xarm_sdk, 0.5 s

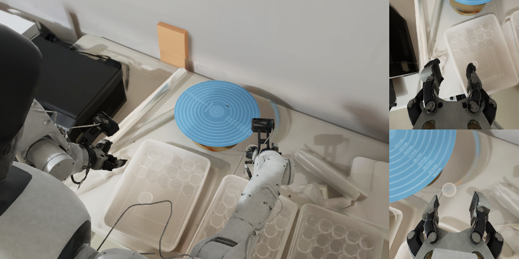R 640 -327 76, 69 28 -67, 38 -93 0, 75. L 363 49 189, 65 -19 -73, -28 -96 0, 57. Camera -66 -405 1108, 54 25 -81, 41 -91 0
right.set_servo_cartesian([639.7, -326.7, 76.2, -179.8, -47.9, 22.1])
right.set_gripper_position(530)
left.set_servo_cartesian([362.6, 48.7, 188.8, 179.8, -42.9, -16.3])
left.set_gripper_position(405)

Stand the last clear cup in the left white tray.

right.set_servo_cartesian([640.6, -326.5, 77.3, -179.7, -47.9, 22.2])
right.set_gripper_position(524)
left.set_servo_cartesian([378.5, 136.8, 238.4, 179.7, -44.5, -14.8])
left.set_gripper_position(410)
